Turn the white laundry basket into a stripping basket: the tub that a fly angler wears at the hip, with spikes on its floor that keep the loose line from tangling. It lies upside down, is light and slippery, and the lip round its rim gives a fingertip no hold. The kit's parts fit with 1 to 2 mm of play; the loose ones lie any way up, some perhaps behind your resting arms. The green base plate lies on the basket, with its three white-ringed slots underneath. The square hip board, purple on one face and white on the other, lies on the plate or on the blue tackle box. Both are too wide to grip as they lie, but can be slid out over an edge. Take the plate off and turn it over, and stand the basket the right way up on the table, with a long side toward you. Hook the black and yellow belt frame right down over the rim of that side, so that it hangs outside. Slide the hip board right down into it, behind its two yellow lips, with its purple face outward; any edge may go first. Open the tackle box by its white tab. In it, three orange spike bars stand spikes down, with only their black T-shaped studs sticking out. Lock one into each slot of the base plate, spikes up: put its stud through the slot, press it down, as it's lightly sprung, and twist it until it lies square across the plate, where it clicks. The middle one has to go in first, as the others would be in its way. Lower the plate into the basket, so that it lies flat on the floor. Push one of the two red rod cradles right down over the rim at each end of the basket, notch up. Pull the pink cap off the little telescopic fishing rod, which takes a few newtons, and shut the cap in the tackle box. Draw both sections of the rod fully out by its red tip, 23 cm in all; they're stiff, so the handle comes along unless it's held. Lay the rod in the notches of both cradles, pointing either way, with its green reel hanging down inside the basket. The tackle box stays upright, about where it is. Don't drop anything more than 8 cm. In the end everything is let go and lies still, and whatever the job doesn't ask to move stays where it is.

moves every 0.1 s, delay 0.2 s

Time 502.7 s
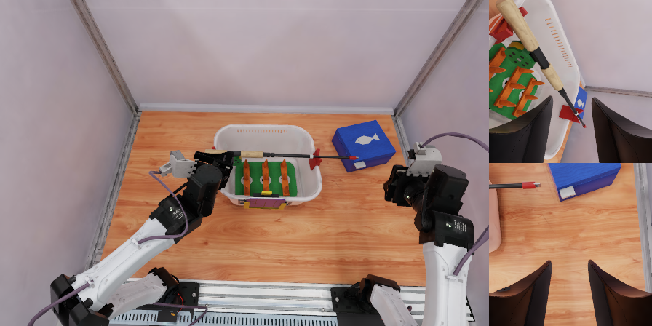C559 R604682339506558581600500492039 L486674356508533594535411529042

L475520492494509522500
L474519492493510522500
L473519492493510522500
L473519492493510522500
L474516491494510522500
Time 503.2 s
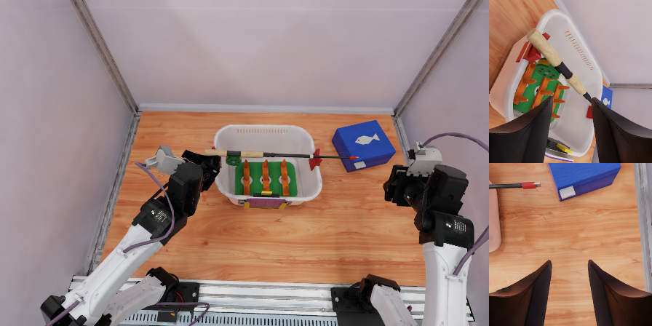C559 R604682339506558581600500492039 L476675354508538592554421528042

L475513491494511522500
L474512492494511521500
L475510493494511520500
L476507493495511519500
L478503493496511518500
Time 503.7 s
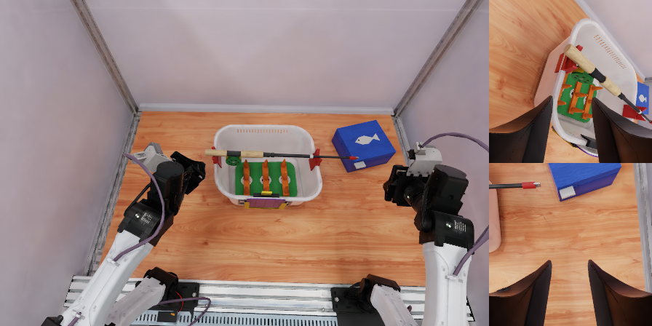C559 R604682339506558581600500492039 L464679351505545589572436528042

L478501493497511518500
L477500494497511518500
L477500494497511518500
L476500495497511519500
L475501494497512519500
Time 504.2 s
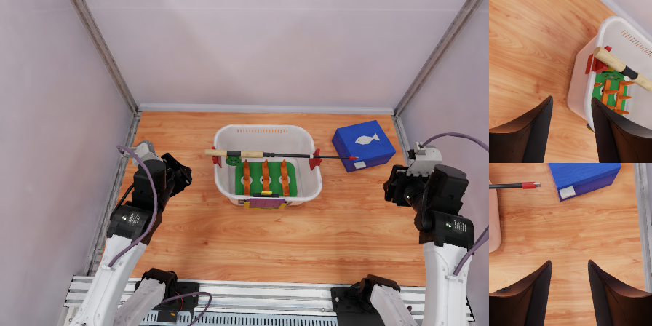C559 R604682339506558581600500492039 L454680349503550587584452525042

L475500494497512519500
L474500494497512519500
L476499495497513519500
L476499495497513518500
L478499496497512517500
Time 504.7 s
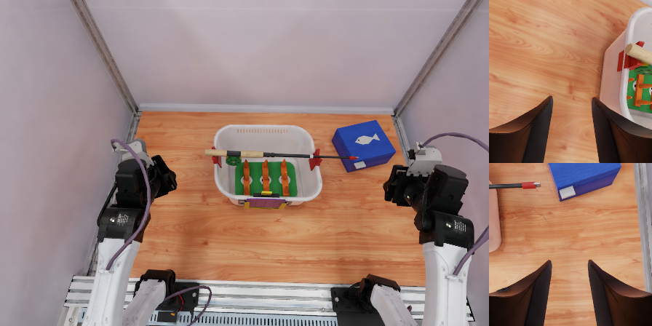C559 R604682339506558581600500492039 L442681346499554584594471519042

L481499497498512516500
L487499498498511513500
L489499499498510511500
L490498500499508509500
L490498501499507508500
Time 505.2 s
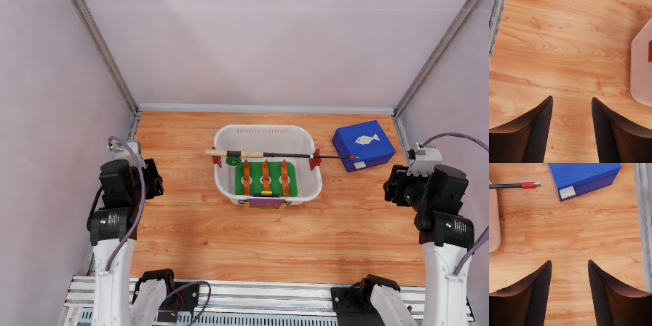C559 R604682339506558581600500492039 L433682344497556583599488511042

L491498502499506507500
L491498502499506507500
L491498502499506507500
L493499503499505506500
L496499504499505504500
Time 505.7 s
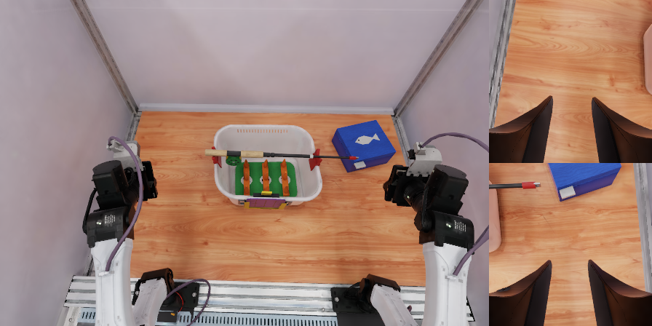C559 R604682339506558581600500492039 L430682343496557582600497507042

L498499504499504502500
L499499505500503501500
L499498505
L500498505
L499498505
